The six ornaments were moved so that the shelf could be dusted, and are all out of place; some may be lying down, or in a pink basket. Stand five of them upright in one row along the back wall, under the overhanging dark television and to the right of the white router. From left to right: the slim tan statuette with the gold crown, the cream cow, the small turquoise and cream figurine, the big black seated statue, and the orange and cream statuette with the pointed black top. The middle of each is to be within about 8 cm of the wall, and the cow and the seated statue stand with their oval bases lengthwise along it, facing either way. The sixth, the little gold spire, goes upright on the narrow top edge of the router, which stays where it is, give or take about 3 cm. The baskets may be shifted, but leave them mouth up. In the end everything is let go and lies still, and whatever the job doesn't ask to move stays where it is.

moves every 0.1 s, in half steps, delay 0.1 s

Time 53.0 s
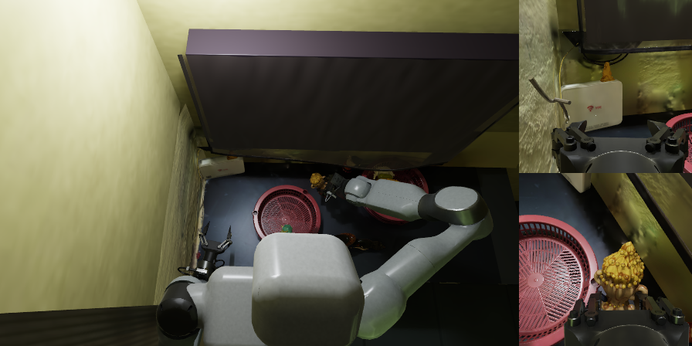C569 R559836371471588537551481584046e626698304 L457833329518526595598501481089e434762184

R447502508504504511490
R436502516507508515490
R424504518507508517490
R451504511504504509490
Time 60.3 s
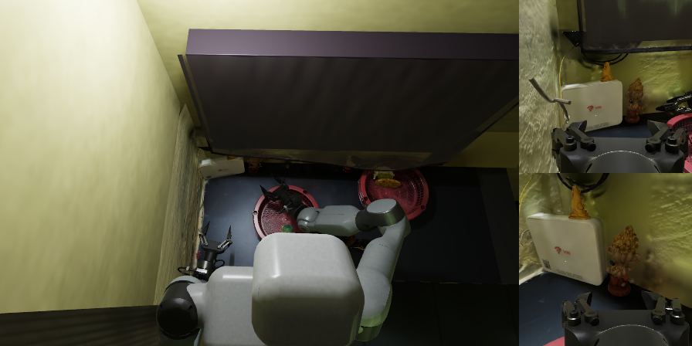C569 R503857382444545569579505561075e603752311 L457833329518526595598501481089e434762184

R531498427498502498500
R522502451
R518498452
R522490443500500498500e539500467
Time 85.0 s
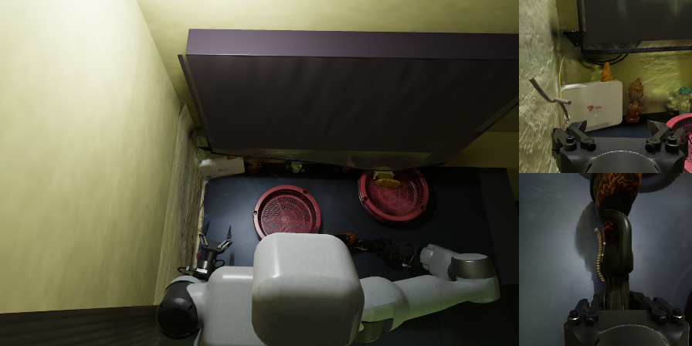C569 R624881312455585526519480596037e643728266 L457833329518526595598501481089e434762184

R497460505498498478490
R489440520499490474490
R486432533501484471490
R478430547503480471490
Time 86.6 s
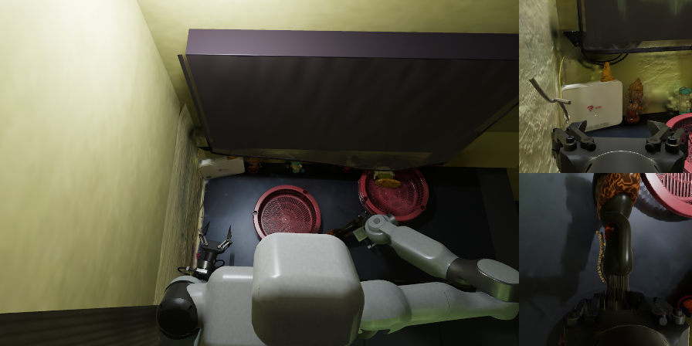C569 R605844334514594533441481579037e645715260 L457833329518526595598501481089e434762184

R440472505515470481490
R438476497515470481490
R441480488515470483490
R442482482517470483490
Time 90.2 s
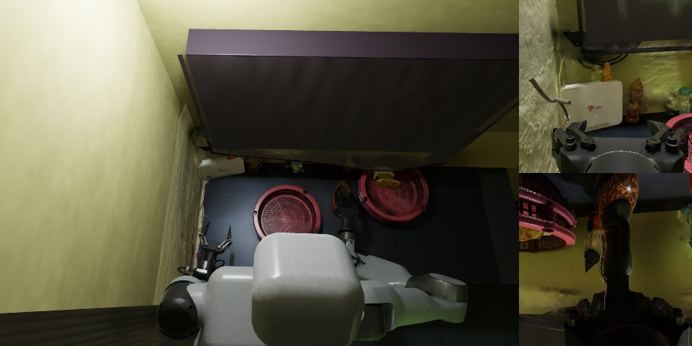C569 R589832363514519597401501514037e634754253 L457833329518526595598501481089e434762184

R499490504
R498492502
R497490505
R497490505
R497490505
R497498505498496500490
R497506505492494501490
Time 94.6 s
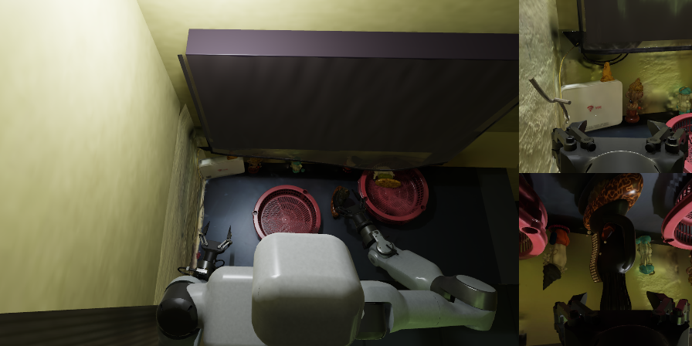C569 R585837363462536585409501459089e642736251 L457833329518526595598501481089e434762184

R513506502497464496500
R513504504497464496500
R513504506497464496500
R508502509497464496500e490528510
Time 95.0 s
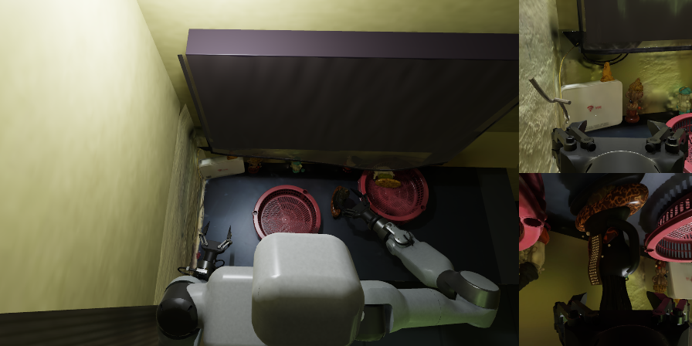C569 R585838361442539572422501437089e642736253 L457833329518526595598501481089e434762184

R508504509497466496500e486536515
R506502509498466498500
R503506506498464498500
R503502514500464498500
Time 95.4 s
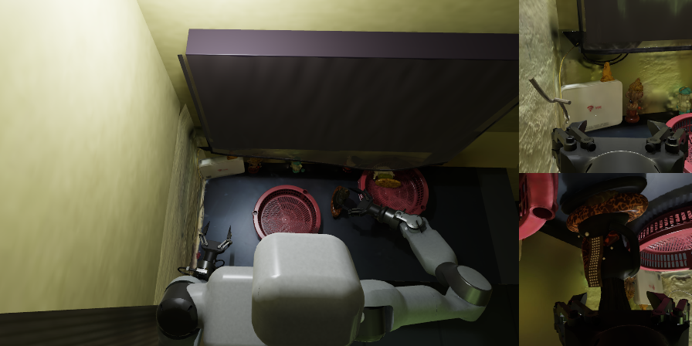C569 R585839360425542552443499418089e640742257 L457833329518526595598501481089e434762184

R503500514500480498500
R501498518
hold
R500504498
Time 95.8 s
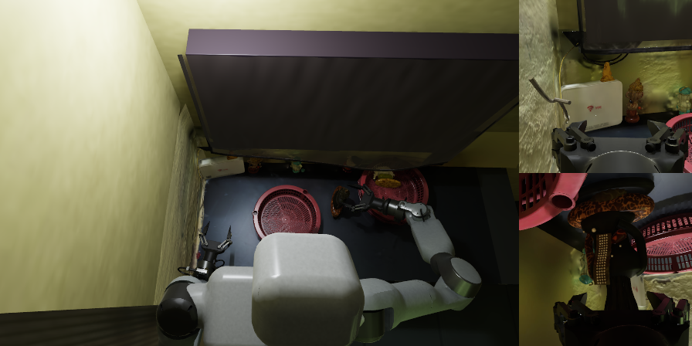C569 R585839362420542542453500412089e637746263 L457833329518526595598501481089e434762184

R500504498
R500504498
R500504498
R500504498
R500504498
R500504498
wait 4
R500500500500500500460
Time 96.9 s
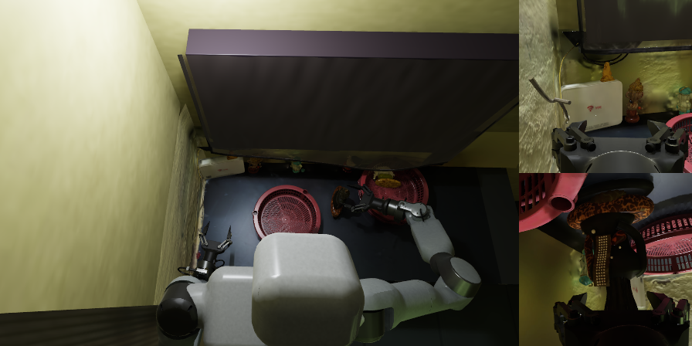C569 R585839362420543542453500412089e637746263 L457833329518526595598501481089e434762184

R500500500500500500460
R500500500500500500460
R500500500500500500460
R500500500500502500460
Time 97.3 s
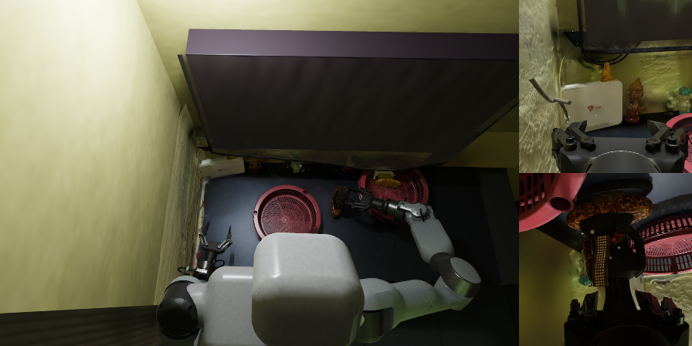C569 R585839362420543542454499411057e637746263 L457833329518526595598501481089e434762184

R500500500500502500460
R500500500500500500460
hold
hold
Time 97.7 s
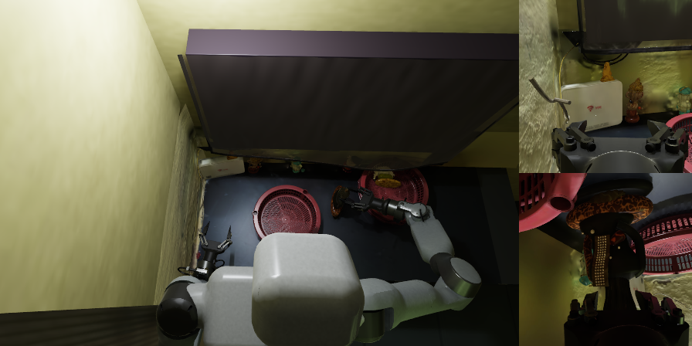C569 R585839362420543542453500412057e637745262 L457833329518526595598501481089e434762184

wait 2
R500478502500508500490
R499456504500518500490
R496452509502526502490
R493460516502532502490
R490476514502536502490
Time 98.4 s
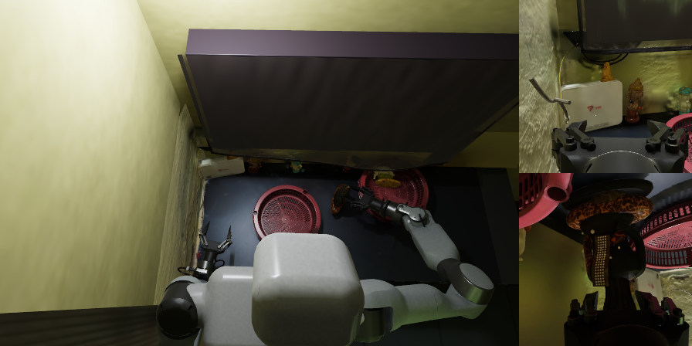C569 R585834364428543554440500420057e641739257 L457833329518526595598501481089e434762184

R488482512502534502490
R487494508498534502460
R492496512498534502460
R492498510500534502460
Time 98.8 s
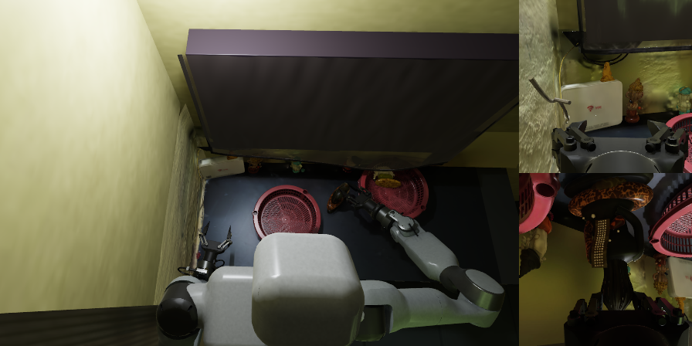C569 R585832369448543574418500442042e643733253 L457833329518526595598501481089e434762184

R492500512500536500460
R490500510498536502490
R485498509499534504490
R481498509500534502490
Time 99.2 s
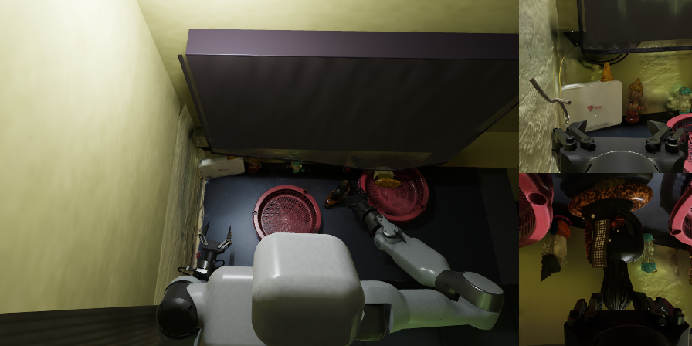C569 R586832372467543584407501463042e643734252 L457833329518526595598501481089e434762184

R478496512500536502490
R471496521501536504490
R465496533501534504490
R459498552501532506490
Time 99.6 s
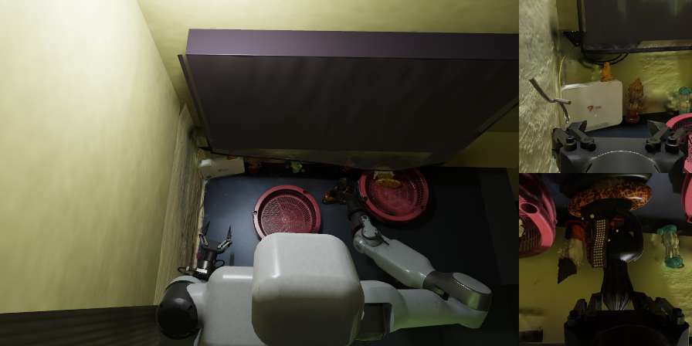C569 R585832376492543590401502490042e639743253 L457833329518526595598501481089e434762184

R455500565501530506490e447588546
R463502552501522504490e457564544
R463504553501516504490
R467508563500518502490
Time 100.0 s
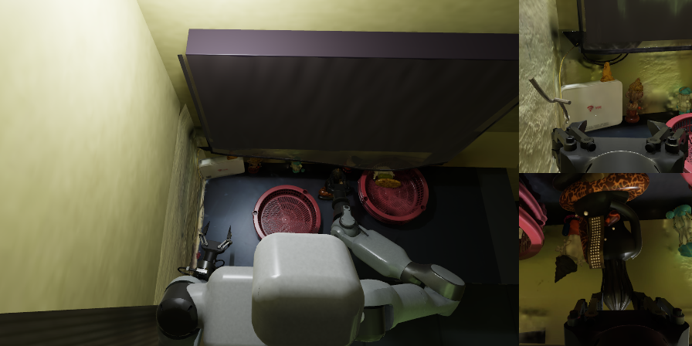C569 R580833388511542590401501511041e629759261 L457833329518526595598501481089e434762184

R466510569501520504490
R471506544501512504490
R474504537501508504490
R483506540500510502490
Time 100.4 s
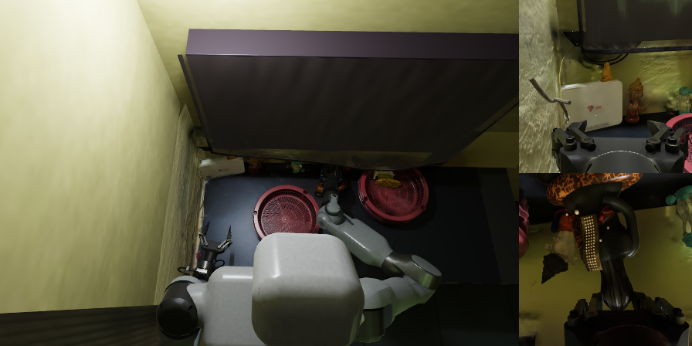C569 R576834397519542589402501521041e621768267 L457833329518526595598501481089e434762184

R481506540500510502490
R480504534500508502490e468516538
R484502525500506502490e477508531
R487502521
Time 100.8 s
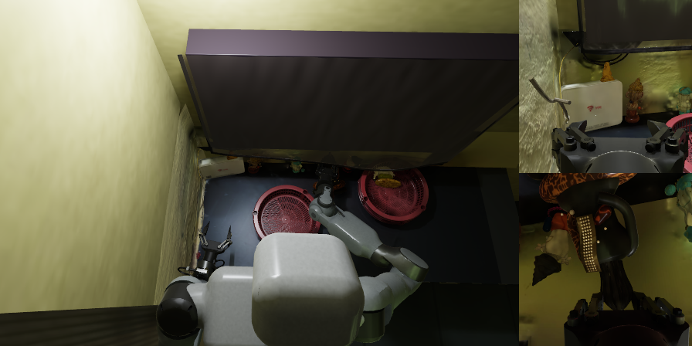C569 R574836404525543587404501527041e614772273 L457833329518526595598501481089e434762184

R489502518500502502490
R491502516500504502490
R492502514
R492500512
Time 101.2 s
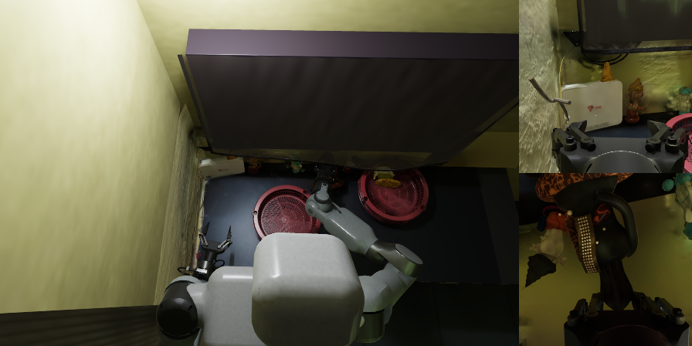C569 R573837407527543586404500530040e611774277 L457833329518526595598501481089e434762184

R494502509
R492502512500502500490
R492502510
R491500506
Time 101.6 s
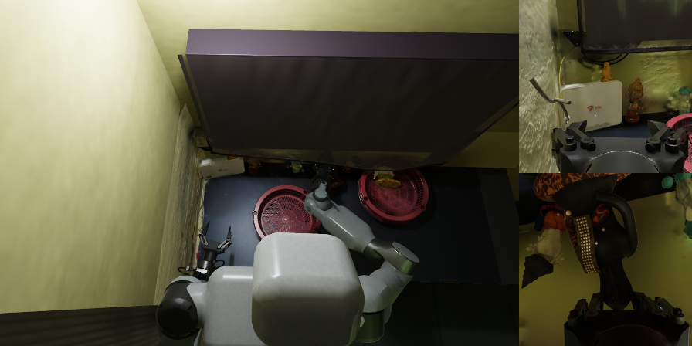C569 R573837409528543586405501531040e609775278 L457833329518526595598501481089e434762184

R494498503
R496498501
R496498501
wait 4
R499492482502498502490
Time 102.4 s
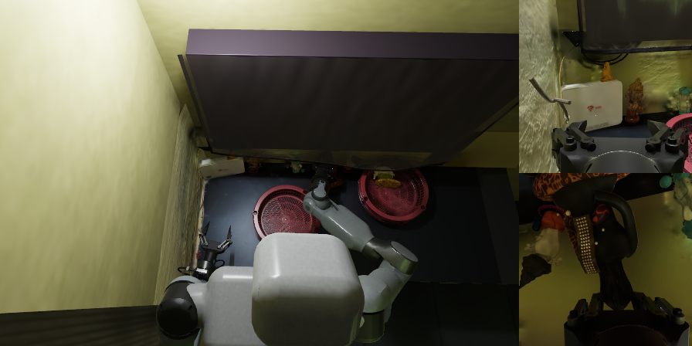C569 R572838409528543586405501531040e609775278 L457833329518526595598501481089e434762184

R501484463
R509486448504496497490
R512488443504496497490
R513494439502496498490
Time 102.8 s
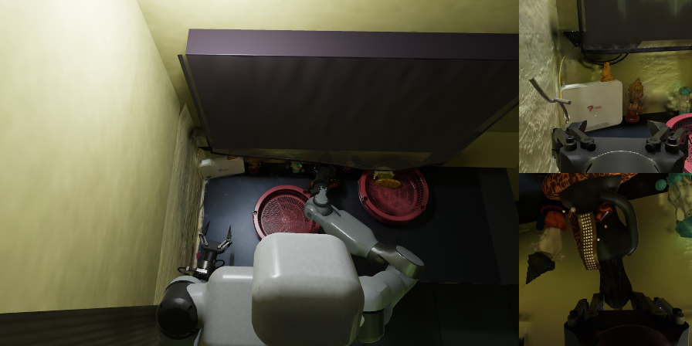C569 R571834403526540588404499528038e613773274 L457833329518526595598501481089e434762184

R511498439502496498490
R511504457e526480485
R509508462e523480490
R511508461497498496490
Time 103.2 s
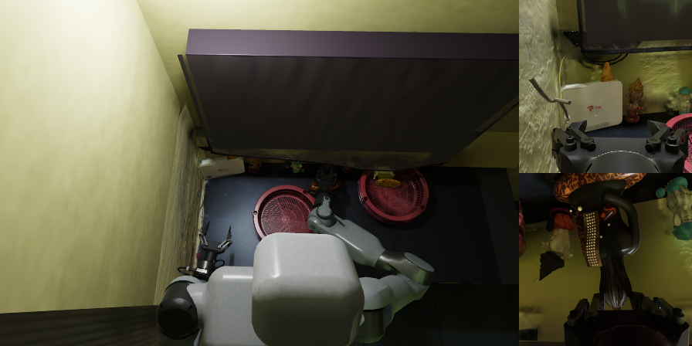C569 R572832394523538590403498526037e618770269 L457833329518526595598501481089e434762184

R511510461
R512512467498498498490
R511512472
R511514474497500496490
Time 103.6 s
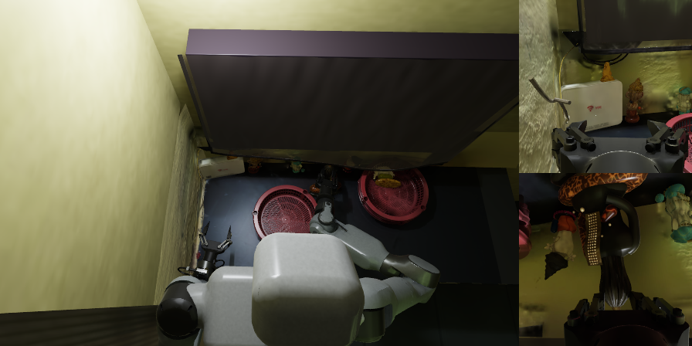C569 R572831389522537590403498524037e621768267 L457833329518526595598501481089e434762184

R512514475
R512514477
R512516477498500498490
R512516477
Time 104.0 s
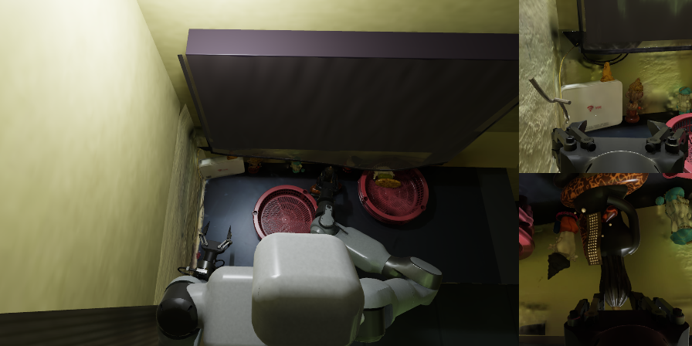C569 R572831387521537591403498523037e622767265 L457833329518526595598501481089e434762184

R510516478
R511516480
R511516484
R510516486
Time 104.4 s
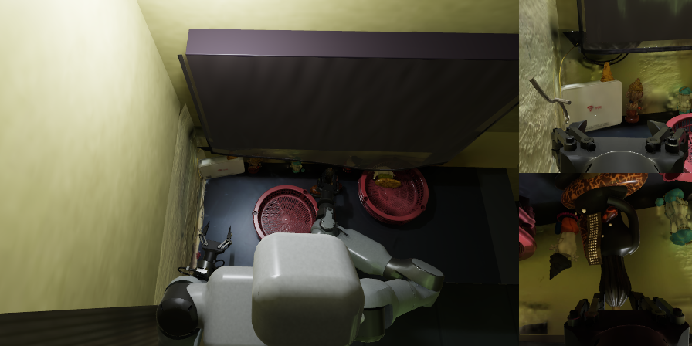C569 R572830385521536591403498523037e623766264 L457833329518526595598501481089e434762184

R510516488
R510516488
R510516488
R510516488
R510516488
R510516490
R510516490
R509512484497500496536
R509510480497500496536
R507516484498494498531
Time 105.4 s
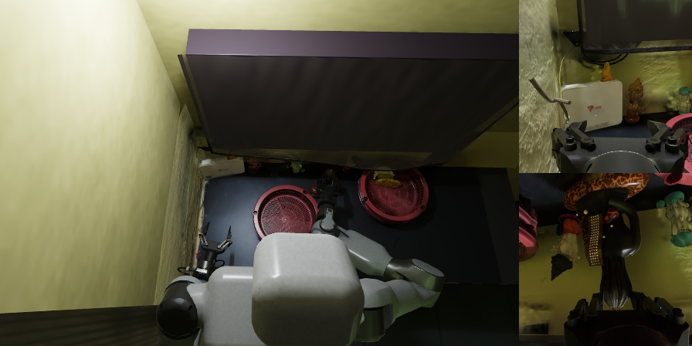C569 R573832383521537591403499523049e624766264 L457833329518526595598501481089e434762184

R502512498502488500512
R510514498502490498500
R510512498500494498500
R506508499502494500500
